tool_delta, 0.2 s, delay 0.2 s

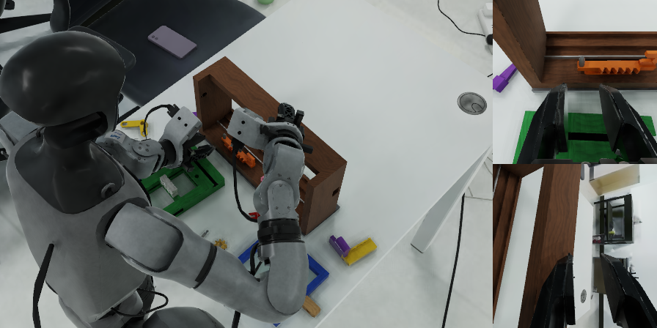R 63 840 654, 4 43 90, 30 -87 40, 24. L -80 997 701, 65 51 56, 65 0 -76, 28. Camera 1054, 0 84 55, 100 0 0

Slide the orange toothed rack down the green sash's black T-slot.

R500500500500500500501 L509501500500504500501
